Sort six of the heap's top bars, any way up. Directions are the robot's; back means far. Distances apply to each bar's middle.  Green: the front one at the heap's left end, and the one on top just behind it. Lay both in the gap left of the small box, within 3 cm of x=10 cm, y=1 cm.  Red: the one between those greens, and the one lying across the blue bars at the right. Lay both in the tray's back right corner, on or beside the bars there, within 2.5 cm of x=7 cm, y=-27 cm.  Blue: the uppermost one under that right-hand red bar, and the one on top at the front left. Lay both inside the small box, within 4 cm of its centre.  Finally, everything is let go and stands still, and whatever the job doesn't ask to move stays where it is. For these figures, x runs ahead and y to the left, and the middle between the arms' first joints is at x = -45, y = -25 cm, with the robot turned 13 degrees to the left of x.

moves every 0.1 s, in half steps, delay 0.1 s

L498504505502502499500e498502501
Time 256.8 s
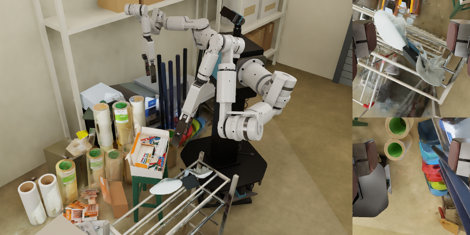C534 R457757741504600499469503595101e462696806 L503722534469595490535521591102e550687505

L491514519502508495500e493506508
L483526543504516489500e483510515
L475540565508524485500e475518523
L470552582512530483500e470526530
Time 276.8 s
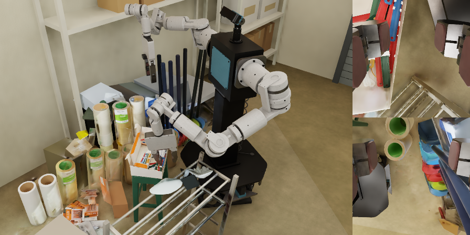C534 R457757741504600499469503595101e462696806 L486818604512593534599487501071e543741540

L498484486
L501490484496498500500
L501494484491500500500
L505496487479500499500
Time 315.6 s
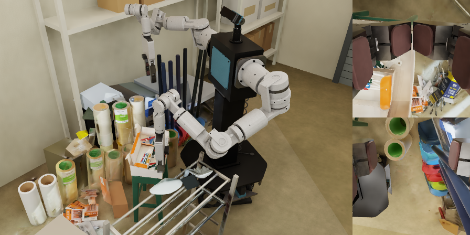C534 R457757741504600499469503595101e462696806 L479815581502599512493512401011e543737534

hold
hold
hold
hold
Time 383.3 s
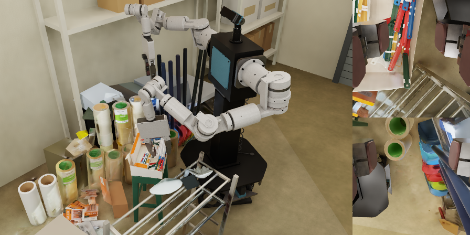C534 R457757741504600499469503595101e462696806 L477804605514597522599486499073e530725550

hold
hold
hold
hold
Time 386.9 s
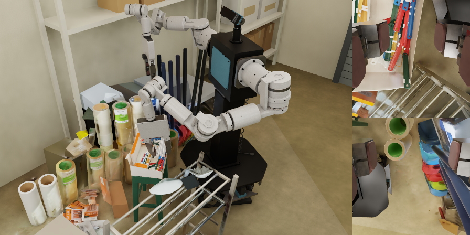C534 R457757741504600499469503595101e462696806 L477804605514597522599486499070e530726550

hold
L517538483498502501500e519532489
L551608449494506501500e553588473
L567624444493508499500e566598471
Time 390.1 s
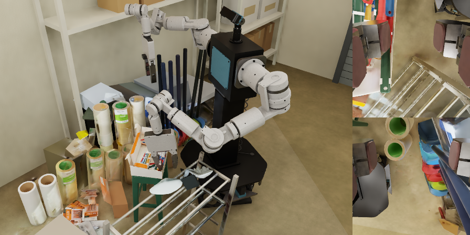C534 R457757741504600499469503595101e462696806 L487822596515597518599486495071e539740546

hold
hold
hold
hold
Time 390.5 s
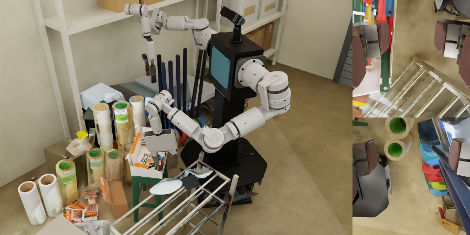C534 R457757741504600499469503595101e462696806 L487822596515597518599486495072e539740546

hold
hold
hold
hold
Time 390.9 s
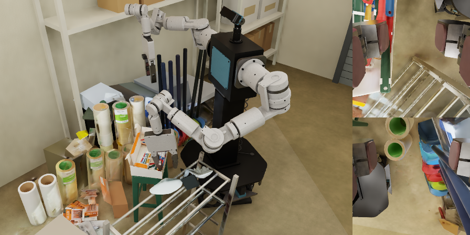C534 R457757741504600499469503595101e462696806 L487822596515597518599486495073e539740546

hold
hold
hold
hold
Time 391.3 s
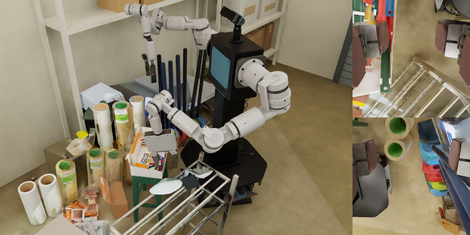C534 R457757741504600499469503595101e462696806 L487822596515597518599486495073e539740546

hold
hold
L499502498
L500502496
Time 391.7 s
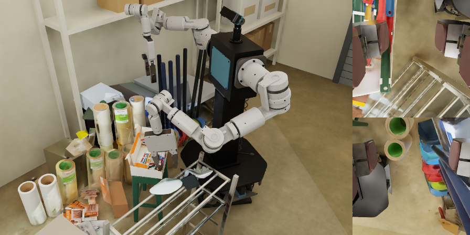C534 R457757741504600499469503595101e462696806 L487822596515597518599486495070e539740546

L500502496
L500502496
L500502496
L500502496
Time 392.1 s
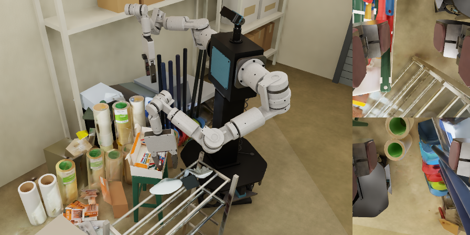C534 R457757741504600499469503595101e462696806 L487823596515597518599486495070e540740545

L500502496
L500502496
L502502495
L500502496
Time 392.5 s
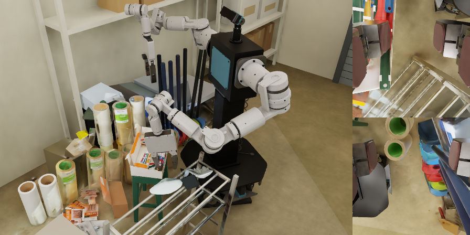C534 R457757741504600499469503595101e462696806 L487823595515597518599486495071e540740545

L500502496
L500500496
L500498496
L498498496
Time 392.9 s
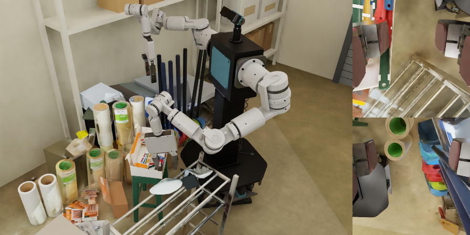C534 R457757741504600499469503595101e462696806 L487823594515597518599486495071e540740544

L497498495498500501500
L499498494
L500498496498500501500
L498500496e498504510
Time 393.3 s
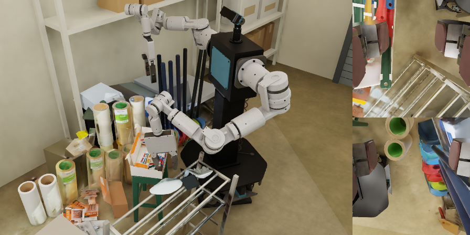C534 R457757741504600499469503595101e462696806 L487823593514598517599487495071e540740544

L498500496497500499500e497502512
L501498497
L500498496498500501500
L500500496
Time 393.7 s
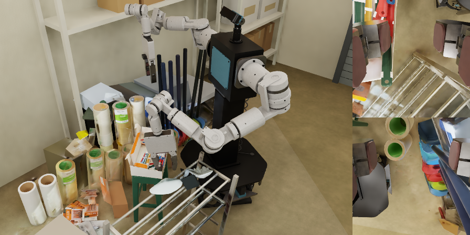C534 R457757741504600499469503595101e462696806 L486822592514598516599487495070e540740545

L500498496497500499500
L499498494
L497498495496500502500
L498500496
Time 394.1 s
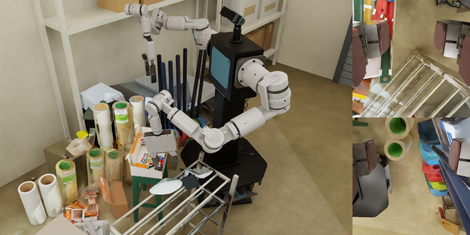C534 R457757741504600499469503595101e462696806 L486822591514598514599487496072e539739545

L500500496497502499500
L500500496
L500498496498500501500
L499498494
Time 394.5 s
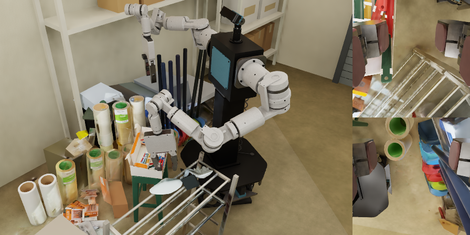C534 R457757741504600499469503595101e462696806 L486822590514598512599487495071e539739546

L498500496497500499500
L500500496e497502512
L500498496498500501500
L501498497
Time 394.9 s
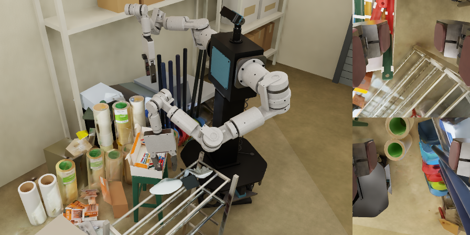C534 R457757741504600499469503595101e462696806 L486821589514598510599487495070e539739547

L500500496497500499500
L497500495
L499498494496500502500
L500498496
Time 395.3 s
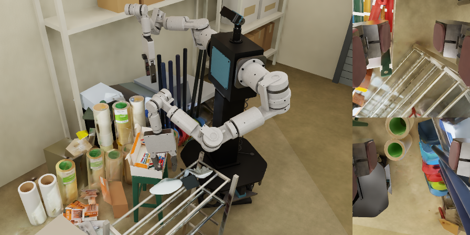C534 R457757741504600499469503595101e462696806 L486821588514599509599487495070e538739547

L498500496
L499500494497500499500
L499498494
hold
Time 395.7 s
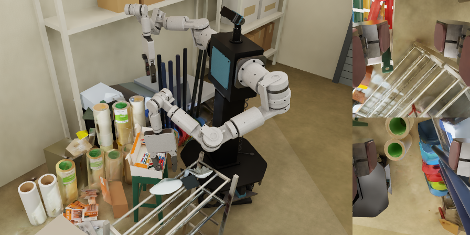C534 R457757741504600499469503595101e462696806 L486821587514599507599487496072e538739547

hold
L501500497
L500498496498500501500
L499498494
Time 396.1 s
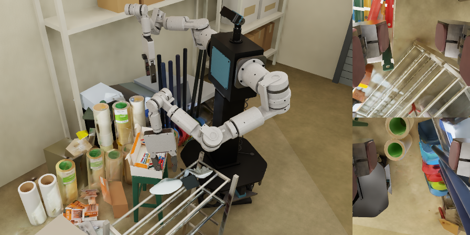C534 R457757741504600499469503595101e462696806 L486821587514599507599487496073e538739547

L500498496497502499500
L500500496e499502512
L498500496
L499500498
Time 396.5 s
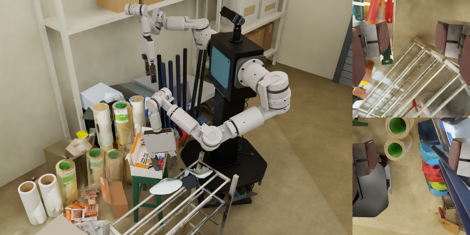C534 R457757741504600499469503595101e462696806 L486820585514599505599487495071e538738548

L498498496
L500498496498500501500
hold
L498498501
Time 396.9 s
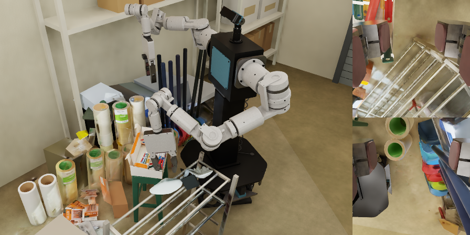C534 R457757741504600499469503595101e462696806 L486820585514599505599486495072e538739548

L499498503
L499498503
L499498503
hold
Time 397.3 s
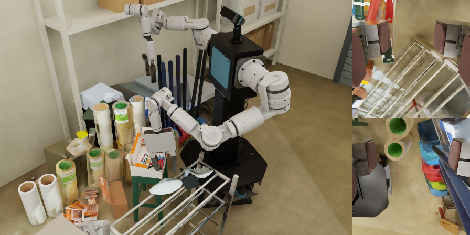C534 R457757741504600499469503595101e462696806 L486820585514599505599487495072e538738549

hold
hold
hold
hold
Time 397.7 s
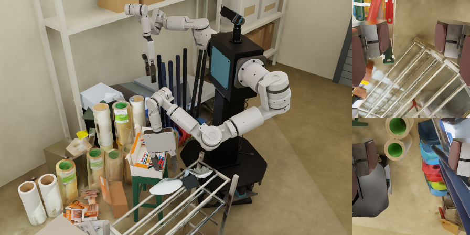C534 R457757741504600499469503595101e462696806 L486820586514599505599487495072e538738549

hold
hold
hold
hold
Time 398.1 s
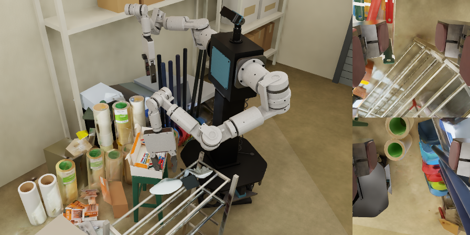C534 R457757741504600499469503595101e462696806 L486820586514599504599487495073e538738549

hold
hold
hold
hold
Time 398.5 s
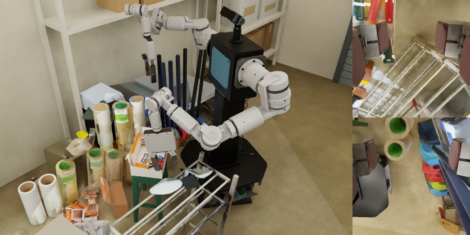C534 R457757741504600499469503595101e462696806 L486820586514599504599487495072e538738549

hold
hold
hold
hold
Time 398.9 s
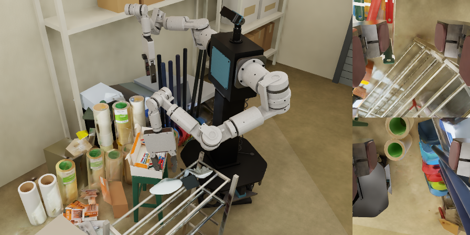C534 R457757741504600499469503595101e462696806 L486820586514599504599487495070e538738549

hold
hold
hold
hold
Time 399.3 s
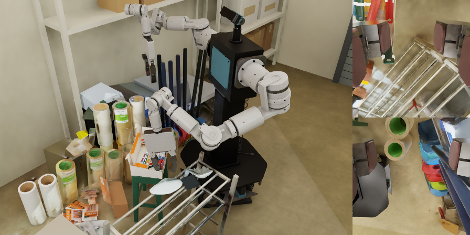C534 R457757741504600499469503595101e462696806 L486820586514599504599487495070e538738549

hold
hold
hold
hold
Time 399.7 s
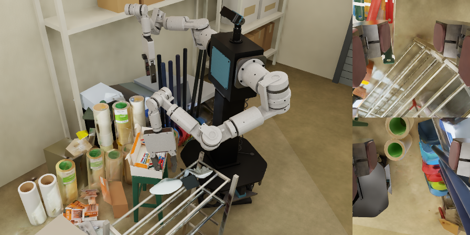C534 R457757741504600499469503595101e462696806 L486820586514599504599487495071e538738549

hold
hold
hold
hold
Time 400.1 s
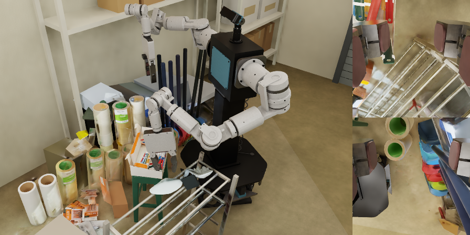C534 R457757741504600499469503595101e462696806 L486820586514599504599487495072e538738549

hold
hold
hold
hold
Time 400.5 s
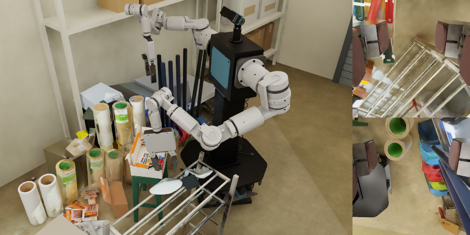C534 R457757741504600499469503595101e462696806 L486820586514599504599487495073e538738549

hold
hold
hold
hold
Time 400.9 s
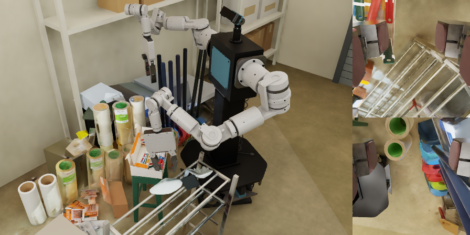C534 R457757741504600499469503595101e462696806 L486820586514599504599487495072e538738549

hold
hold
hold
hold
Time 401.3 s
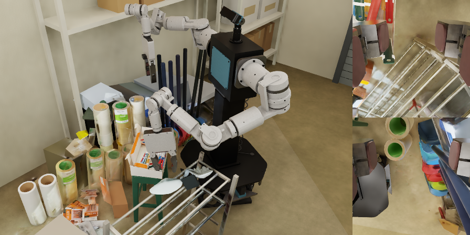C534 R457757741504600499469503595101e462696806 L486820586514599504599487495071e538738549

hold
hold
hold
hold
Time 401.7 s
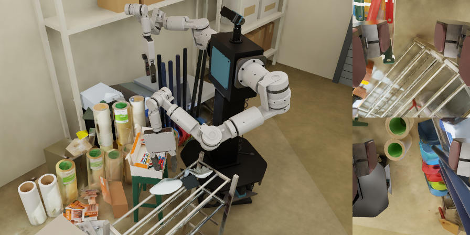C534 R457757741504600499469503595101e462696806 L486820586514599504599487495070e538738549

hold
hold
hold
hold
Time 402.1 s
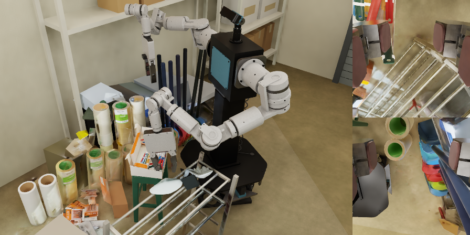C534 R457757741504600499469503595101e462696806 L486820586514599504599487495070e538738549

hold
hold
hold
hold
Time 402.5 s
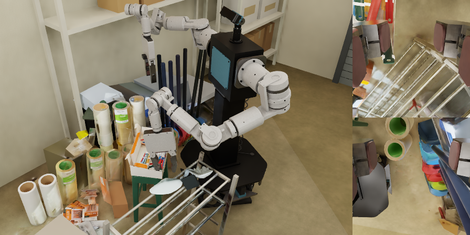C534 R457757741504600499469503595101e462696806 L486820586514599504599487495071e538738549

hold
hold
hold
hold
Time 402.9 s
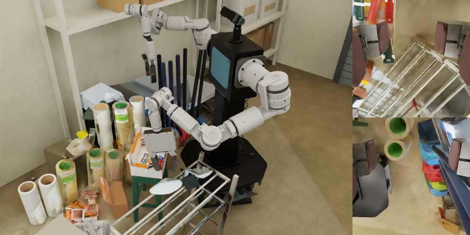C534 R457757741504600499469503595101e462696806 L486820586514599504599487495073e538738549

hold
hold
hold
hold
